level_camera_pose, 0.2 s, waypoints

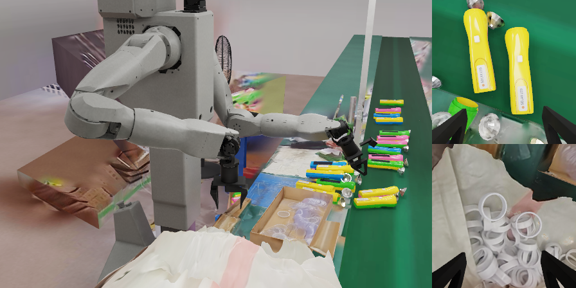R 43 695 1325, 0 100 0, 100 0 -7, 71. L 605 750 1746, 53 85 -1, -3 1 -100, 71. Base. Head 0 60. Camera 892, 0 34 94, 100 0 0
R511674581500600500600500493071 L651687687553585499497501400071 B500500500 E500500

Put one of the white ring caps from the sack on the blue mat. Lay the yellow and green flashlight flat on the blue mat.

R511674581500600500600500493072 L651687687554584499497501400072 B510499500
